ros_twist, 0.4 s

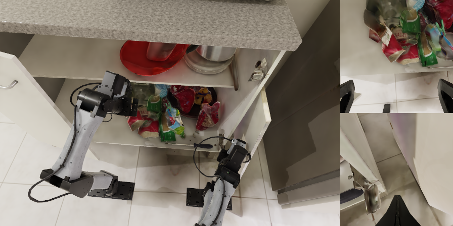R 210 -322 131, 68 -27 -68, -36 -93 0, 0. L 274 172 361, 50 -3 -87, -2 -100 2, 98. Camera -129 -43 1022, 51 3 -86, 9 -100 2

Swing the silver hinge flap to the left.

right_twist: {linear: {x: -0.001, y: 0.047, z: -0.042}, angular: {x: 0.00, y: 0.03, z: 0.32}}
right_gripper: {position: 0.000}
left_twist: {linear: {x: 0.000, y: 0.000, z: 0.000}, angular: {x: 0.00, y: 0.00, z: 0.00}}
left_gripper: {position: 0.098}
